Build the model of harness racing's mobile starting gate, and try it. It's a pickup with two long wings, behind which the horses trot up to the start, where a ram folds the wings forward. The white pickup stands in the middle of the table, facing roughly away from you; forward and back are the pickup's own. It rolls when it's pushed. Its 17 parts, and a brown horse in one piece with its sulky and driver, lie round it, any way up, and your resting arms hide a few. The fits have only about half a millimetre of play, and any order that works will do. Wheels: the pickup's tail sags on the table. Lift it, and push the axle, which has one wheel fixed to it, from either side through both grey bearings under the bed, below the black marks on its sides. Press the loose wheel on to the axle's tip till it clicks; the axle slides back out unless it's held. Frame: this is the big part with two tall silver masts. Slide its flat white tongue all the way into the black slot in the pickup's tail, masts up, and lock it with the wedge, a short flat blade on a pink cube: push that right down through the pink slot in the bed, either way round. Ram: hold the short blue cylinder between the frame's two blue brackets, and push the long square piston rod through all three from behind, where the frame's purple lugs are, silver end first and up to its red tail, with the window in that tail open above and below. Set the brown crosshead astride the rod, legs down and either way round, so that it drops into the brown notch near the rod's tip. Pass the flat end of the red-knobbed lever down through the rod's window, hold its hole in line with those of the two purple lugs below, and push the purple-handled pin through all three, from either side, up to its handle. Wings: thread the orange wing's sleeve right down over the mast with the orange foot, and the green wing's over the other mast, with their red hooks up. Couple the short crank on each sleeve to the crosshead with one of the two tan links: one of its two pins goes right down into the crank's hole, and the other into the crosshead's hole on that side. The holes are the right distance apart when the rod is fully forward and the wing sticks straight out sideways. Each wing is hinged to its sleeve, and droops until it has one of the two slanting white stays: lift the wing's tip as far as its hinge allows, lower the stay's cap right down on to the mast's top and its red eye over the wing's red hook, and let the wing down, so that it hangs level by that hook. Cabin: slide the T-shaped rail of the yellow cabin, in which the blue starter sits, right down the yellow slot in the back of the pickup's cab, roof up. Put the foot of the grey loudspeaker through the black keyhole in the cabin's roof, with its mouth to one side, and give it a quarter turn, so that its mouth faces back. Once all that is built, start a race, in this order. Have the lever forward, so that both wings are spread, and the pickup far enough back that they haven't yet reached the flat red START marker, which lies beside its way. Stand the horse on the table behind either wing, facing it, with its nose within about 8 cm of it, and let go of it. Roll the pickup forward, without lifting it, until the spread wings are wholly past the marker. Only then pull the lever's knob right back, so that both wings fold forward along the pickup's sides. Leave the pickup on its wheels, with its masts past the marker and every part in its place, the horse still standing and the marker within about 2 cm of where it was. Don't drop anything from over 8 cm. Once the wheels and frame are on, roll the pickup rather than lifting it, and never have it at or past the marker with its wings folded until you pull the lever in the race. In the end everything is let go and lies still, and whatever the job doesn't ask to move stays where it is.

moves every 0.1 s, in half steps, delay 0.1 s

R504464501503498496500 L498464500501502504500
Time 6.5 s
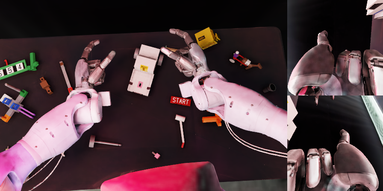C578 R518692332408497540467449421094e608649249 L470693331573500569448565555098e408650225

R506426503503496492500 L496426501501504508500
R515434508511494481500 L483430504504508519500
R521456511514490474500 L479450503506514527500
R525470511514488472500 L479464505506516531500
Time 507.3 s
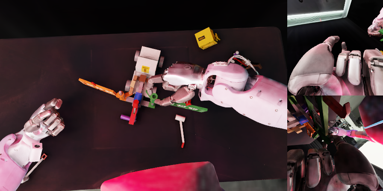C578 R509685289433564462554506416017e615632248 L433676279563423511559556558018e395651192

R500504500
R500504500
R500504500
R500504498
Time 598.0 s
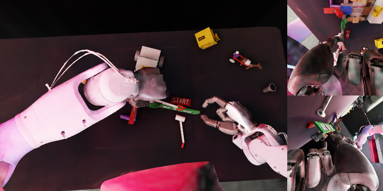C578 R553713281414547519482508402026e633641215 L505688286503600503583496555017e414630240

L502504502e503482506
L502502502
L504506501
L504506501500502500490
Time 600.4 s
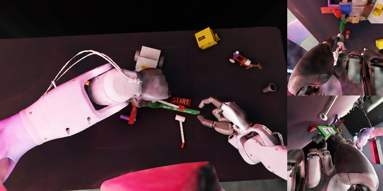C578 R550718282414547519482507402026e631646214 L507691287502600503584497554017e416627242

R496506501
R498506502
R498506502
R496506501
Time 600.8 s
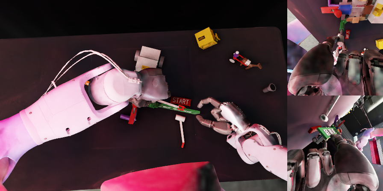C578 R550719282414547519482507402026e630647214 L507691287502600503584497554017e416627242

R496506501
R496506501
R496504501
R498504502e497512492
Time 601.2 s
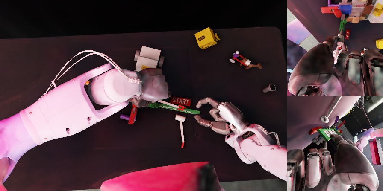C578 R549720282414547519482507402026e630649215 L507691287502600503584497554017e416627242

R498504502e497512490
R498506500500500502490
R498506500500500500490
R496506499500500500495
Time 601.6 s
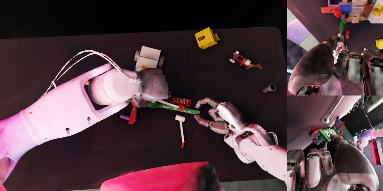C578 R548721282414546519482508402020e629651214 L507691287502600503584497554017e416627242

R498504500
R500500502500500500484
R500500502500500500484
hold
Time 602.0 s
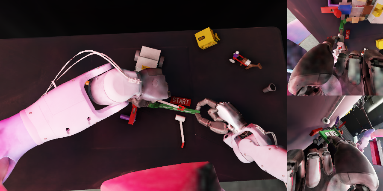C578 R548722282414547519482507402006e629651214 L507691287502600503584497554017e416627242

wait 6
R499492496499502494496
R499484494498504488496
R499480492498506486496
R497478492496508483496
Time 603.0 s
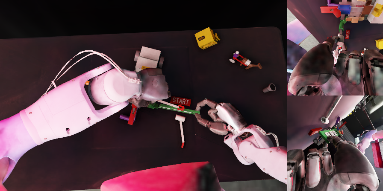C578 R547720281417552520481507402006e630648213 L507691287502600503584497554017e416627242

R497478492496508481496
R495476493496506481496
R495480495496506483496
R495482495498506488496
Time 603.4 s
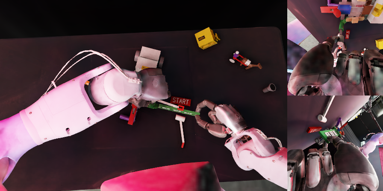C578 R546715279426563523477507403006e633642213 L507691287502600503584497554017e416627242

R497486496497504490496
R497488496497504490496
R496490497499504494496
R498494498499502496496
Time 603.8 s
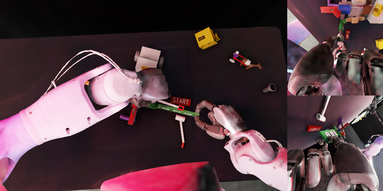C578 R546712278431569524474507404006e634639213 L507691287502600503584497554017e416627242

hold
hold
hold
hold
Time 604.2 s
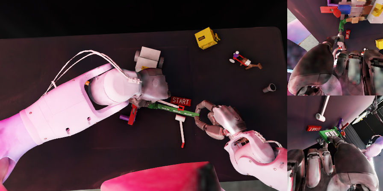C578 R545711278432570524474507404006e634638213 L507691287502600503584497554017e416627242

L498504500
L498506498
L498506498
L498506498500500498490
L498506498
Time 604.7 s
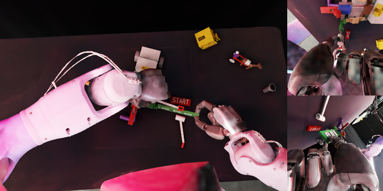C578 R545711278433570524474507404006e634638213 L507692287503600503584496554017e415627242

L498504500502500498490
L498504500
L498506500e500490502
L500506500e501488504
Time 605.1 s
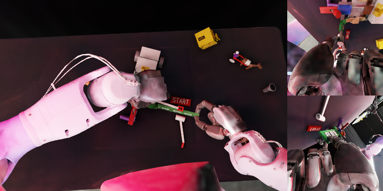C578 R545711278433570524474507404006e634638213 L506693287504600504584495554017e415627241

L500502500
L500504500
L500504500
L500506500
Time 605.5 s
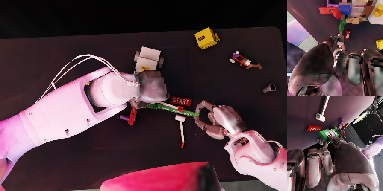C578 R545711278433570524474507404006e634638213 L506694287504600504584495554017e415626242

L500506500
L500504500
L500504500
hold
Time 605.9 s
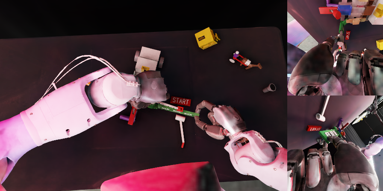C578 R545711278433570524474507404006e634638213 L506694287504600504584495554017e415626242

L500504500
L500506500e502490502
L498508500e503490504
L500506502
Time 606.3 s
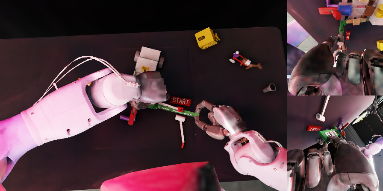C578 R545711278433570524474507404006e634638213 L506696287504600504584495554017e416626242

L500504500
L500506500
L500508500
L500508500
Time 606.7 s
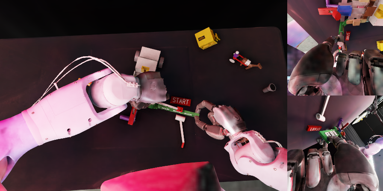C578 R545711278433570524474507404006e634638213 L506697287504600504584495554017e416626242

L500506500
L500504500
L500504500
L500504500
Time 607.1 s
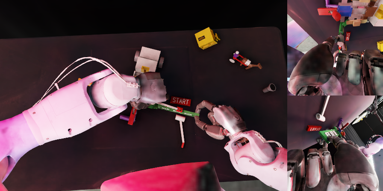C578 R545711278433570524474507404006e634638213 L506698287504600504584495554017e416626243

L500504500
L500504500
L498504500
Le502490502
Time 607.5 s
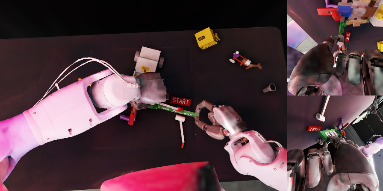C578 R545711278433570524474507404006e634638213 L506698287504600504584495554017e416626243

L500500500
hold
hold
hold
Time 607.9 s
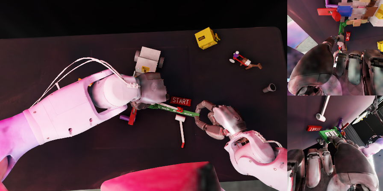C578 R545711278433570524473507404006e634638213 L506698287504600504584494554017e416625243

R500502500500500502496
R502504500501500504496
R502506500501500506496
R502508500
R502508500501500504496
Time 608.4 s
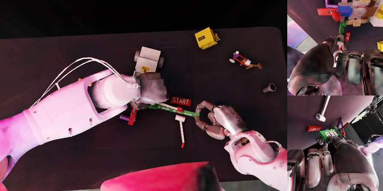C578 R546712278431568524474507404006e634639213 L506698287504600504584495554017e417625243

R502508498501500506496
R502508498501500506496
R502506500
R500502500500500502516 L500500500500500498515
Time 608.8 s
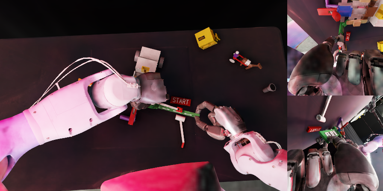C578 R546714278428565525474507404006e633640213 L506698287504600504584495554017e416625243

R500502500500500502516 L500500500500500498515
R500502500500500500511 L500500500500500500513
hold
hold
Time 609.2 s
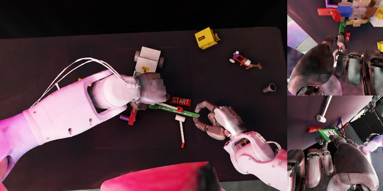C578 R546714278428565525474507404017e633640213 L506698287504600504584494554027e416625243

hold
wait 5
R521464495 L491466493
R542430491 L482434485
R529456496 L478454483498498498509
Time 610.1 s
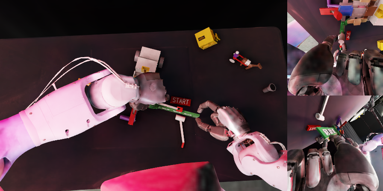C578 R549709277428565524474507404017e634636212 L505693285504600504584494554027e415623242

R508490501 L480488481496498497509
L481500479494498499505
L481500479494500497500
L485494478491498495510
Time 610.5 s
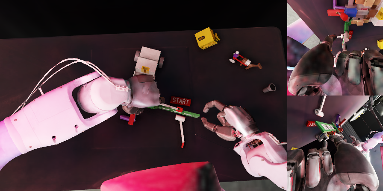C578 R551705277428565525474507404017e636630211 L501689281506600502583494555035e410621238

L489490476487496494510
L491490475487496494506e487490488
L491490477487496494500e487488488
L495486479487496492506
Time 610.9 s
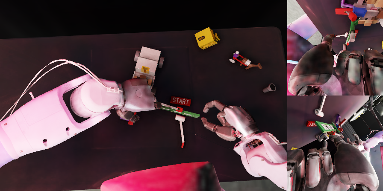C578 R551705277428565525474507404017e636630211 L499687276510599493582496558044e406620234

L497486477485496492505
L495484477483494492500
L495484477483494492500
L498492486490498497500
